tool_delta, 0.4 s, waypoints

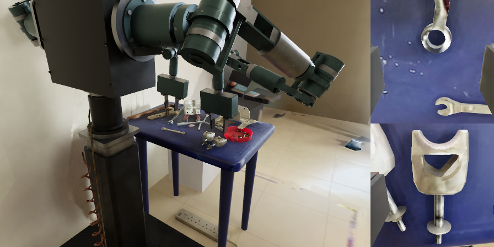R 139 404 911, 7 99 8, 73 0 -68, 56. L -73 395 1154, -9 99 12, 87 14 -48, 49. Camera 488, 0 39 92, 100 0 0

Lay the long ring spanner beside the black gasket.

R500500500500500500501 L498504575500499499501
